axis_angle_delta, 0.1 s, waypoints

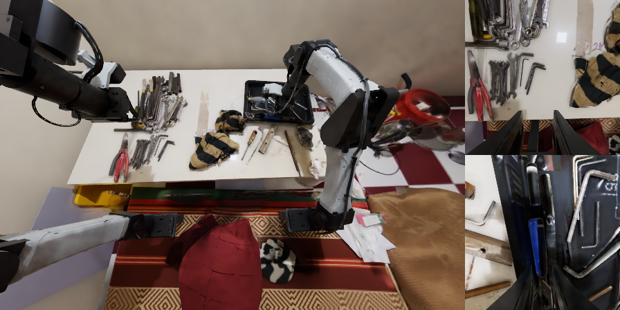R 471 -222 83, 1 16 -99, 98 -19 -2, 19. L 296 277 264, 33 0 -94, -1 -100 0, 30. Camera 55 4 562, 37 -3 -93, -3 -100 1

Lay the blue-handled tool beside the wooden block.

right position: -1.1 -2.3 -0.3; rotation: -0.96 0.13 0.25 10.6; gripper: 2.0
left position: 0.0 0.0 0.0; rotation: 0.54 0.84 0.08 0.3; gripper: 3.0
